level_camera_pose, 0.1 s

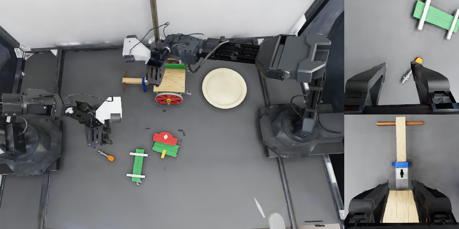R -86 708 379, -38 92 3, 5 -1 100, 32. L -222 736 155, 29 93 -21, 20 -28 -94, 37. Camera 810, -1 95 31, 100 1 0
R478677345462592503505499600032 L445684289529593479520472406037

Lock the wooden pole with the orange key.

R478677345462592503505499600033 L445685285516596479507477403038
